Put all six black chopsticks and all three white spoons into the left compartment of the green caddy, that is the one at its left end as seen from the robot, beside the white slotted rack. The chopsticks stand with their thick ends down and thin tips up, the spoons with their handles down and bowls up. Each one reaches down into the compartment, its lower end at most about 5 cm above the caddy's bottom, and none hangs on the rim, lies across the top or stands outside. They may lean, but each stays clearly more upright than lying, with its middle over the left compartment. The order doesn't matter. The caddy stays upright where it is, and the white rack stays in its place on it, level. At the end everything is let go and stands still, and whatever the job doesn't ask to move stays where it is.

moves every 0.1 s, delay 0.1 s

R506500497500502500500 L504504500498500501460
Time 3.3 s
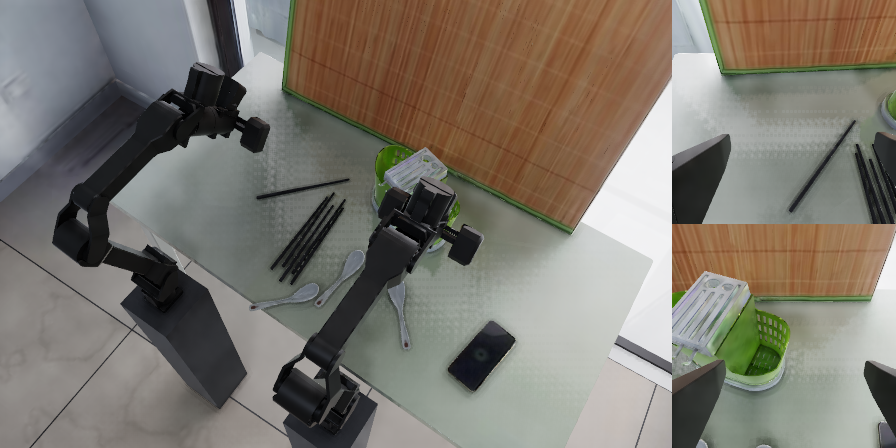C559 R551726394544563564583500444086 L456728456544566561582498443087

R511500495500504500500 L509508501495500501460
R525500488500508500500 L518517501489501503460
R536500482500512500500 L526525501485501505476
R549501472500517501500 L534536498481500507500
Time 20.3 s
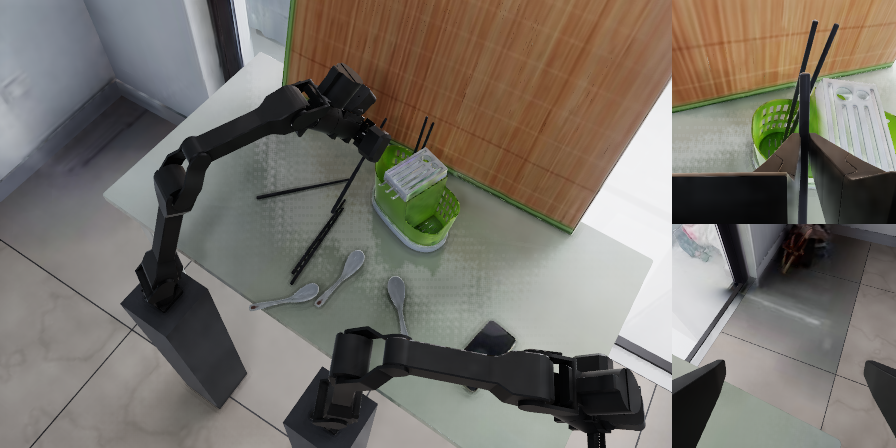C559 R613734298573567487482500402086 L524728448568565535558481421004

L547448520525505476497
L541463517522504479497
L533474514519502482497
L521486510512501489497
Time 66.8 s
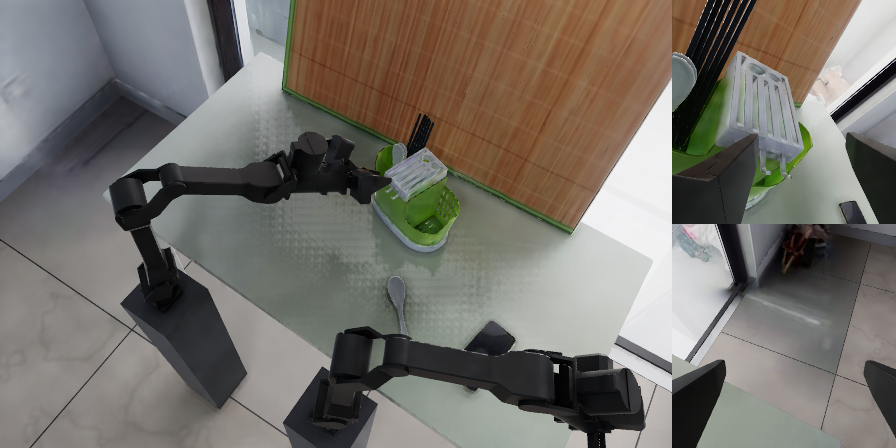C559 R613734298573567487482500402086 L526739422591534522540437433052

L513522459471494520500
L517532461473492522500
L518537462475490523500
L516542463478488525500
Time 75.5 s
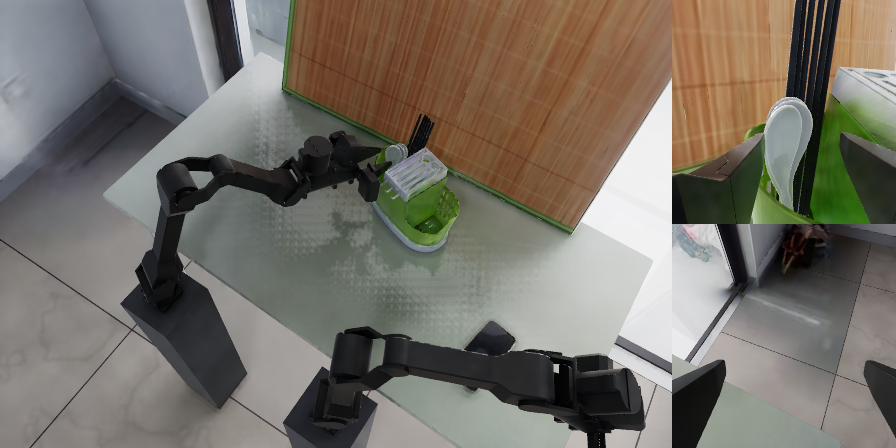C559 R613734298573567487482500402086 L529755451588516544546487412045

hold
hold
hold
L496497498
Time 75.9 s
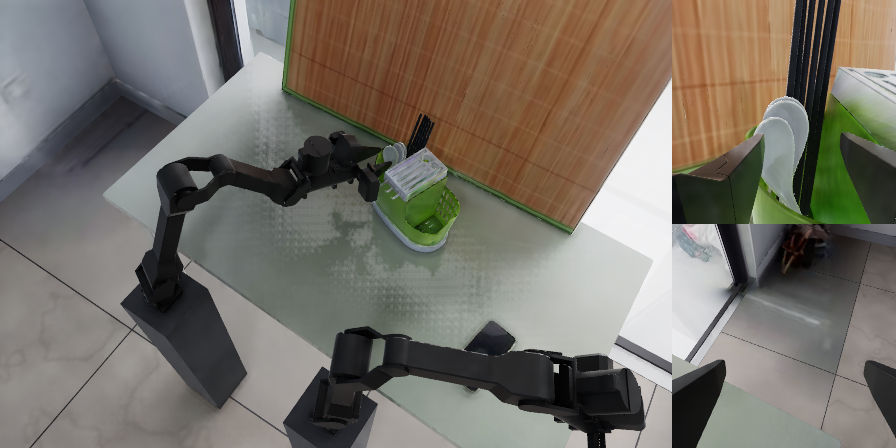C559 R613734298573567487482500402086 L529755451588516544546487412045

L491493495500500501500
L483481493498499508500
L477471492496499514500
L473461489494499523500
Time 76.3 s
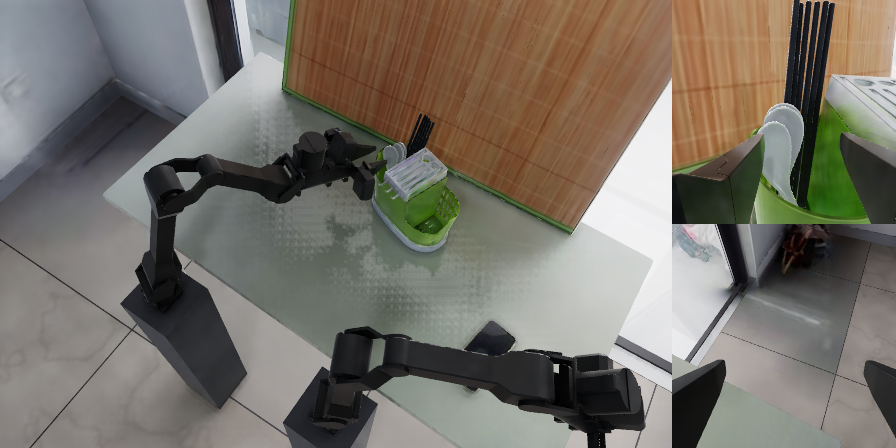C559 R613734298573567487482500402086 L525750449587522544547488413045

L471456487492499530500
L469459486493499527500
L469469486495500521500
L479482490497501512500
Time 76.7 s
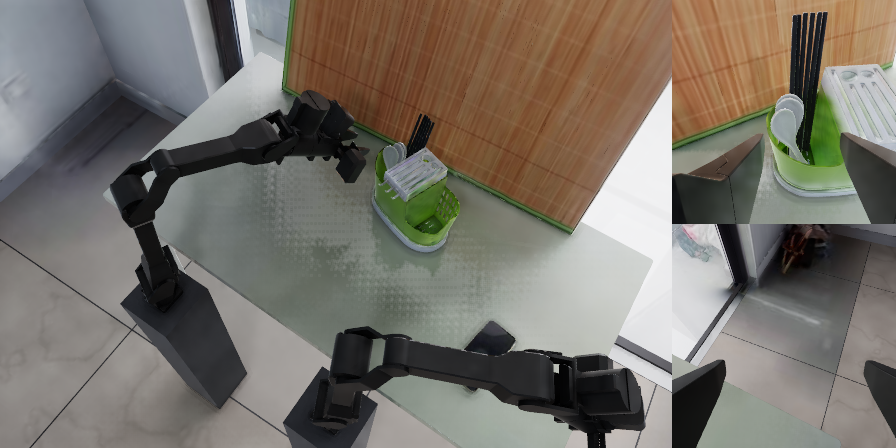C559 R613734298573567487482500402086 L514734444573555541551497414045

L486489493498501507500
L494496497500500503500
L498497499
hold
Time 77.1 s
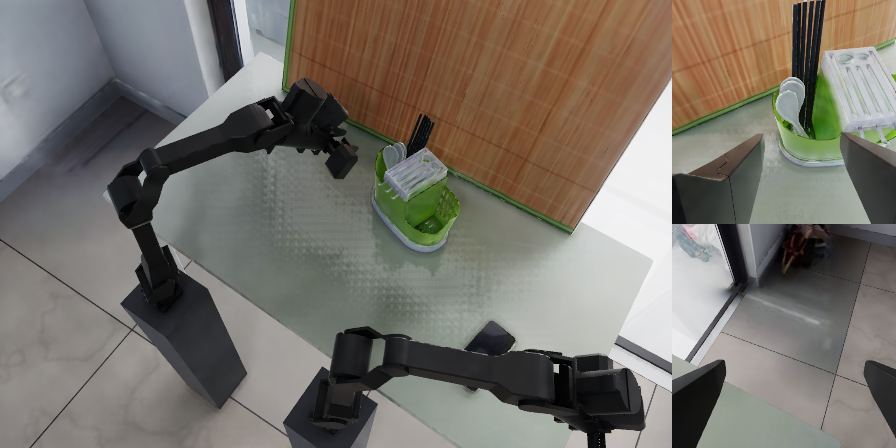C559 R613734298573567487482500402086 L509730442567563539550500413045

hold
hold
hold
hold
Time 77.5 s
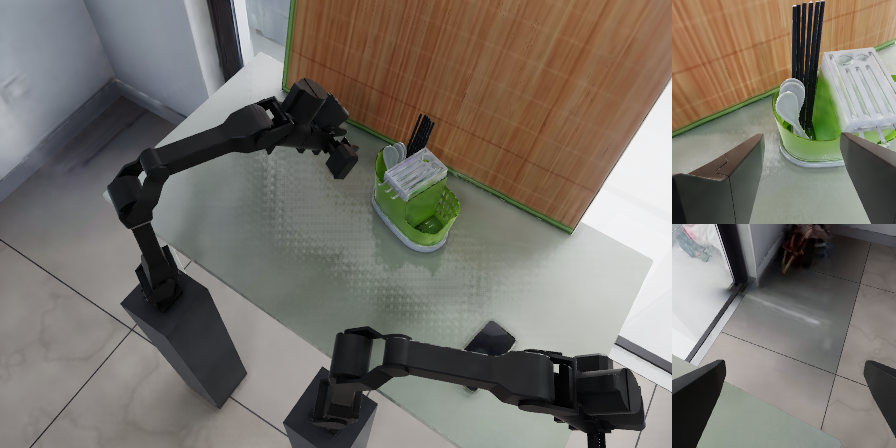C559 R613734298573567487482500402086 L509730442567563539550500413045

hold
hold
hold
hold
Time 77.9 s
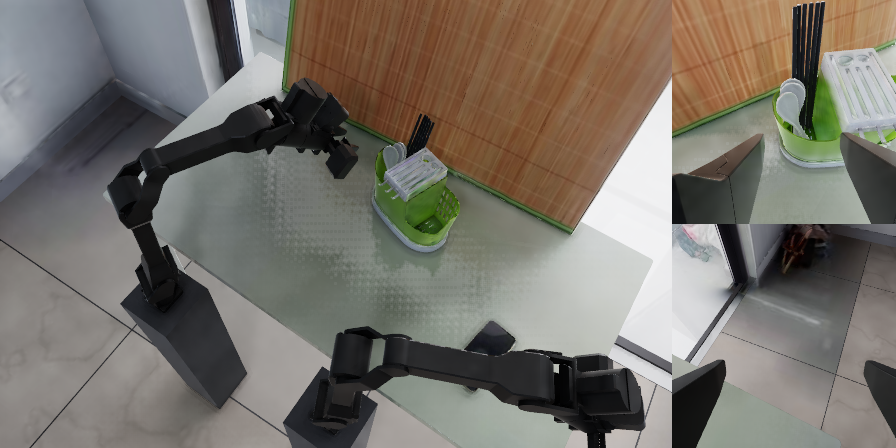C559 R613734298573567487482500402086 L509730442567562539550500414045

hold
hold
hold
hold
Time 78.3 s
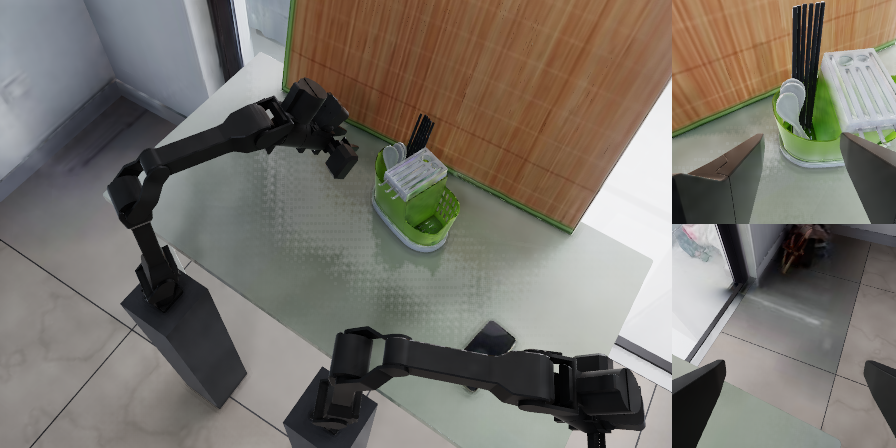C559 R613734298573567487482500402086 L509730442567562539550500414045

done
